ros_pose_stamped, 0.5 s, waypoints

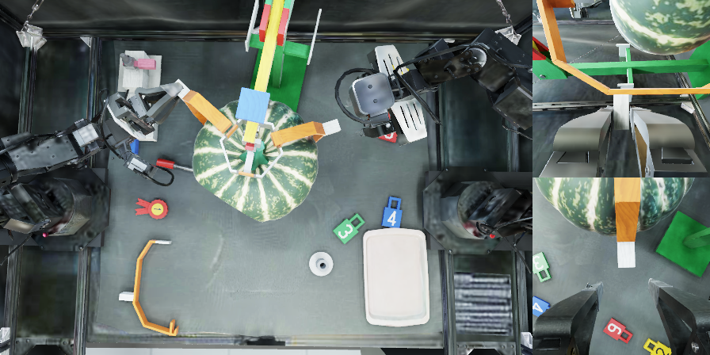R 161 -158 253, -15 48 -86, 95 32 2, 46. L 214 161 235, 47 -88 -3, 1 4 -100, 13. Camera 0 -2 853, 9 0 -100, 1 -100 0
right_pose: {position: {x: 0.1609, y: -0.1583, z: 0.2526}, orientation: {x: -0.562, y: -0.785, z: -0.159, w: 0.207}}
right_gripper: {position: 0.0456}
left_pose: {position: {x: 0.2138, y: 0.1608, z: 0.2351}, orientation: {x: -0.166, y: 0.698, z: -0.673, w: 0.180}}
left_gripper: {position: 0.0135}

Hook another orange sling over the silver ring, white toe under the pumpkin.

right_pose: {position: {x: 0.1609, y: -0.1583, z: 0.2523}, orientation: {x: -0.561, y: -0.785, z: -0.159, w: 0.207}}
right_gripper: {position: 0.0468}
left_pose: {position: {x: 0.2103, y: 0.1593, z: 0.2414}, orientation: {x: -0.188, y: 0.695, z: -0.667, w: 0.192}}
left_gripper: {position: 0.0000}
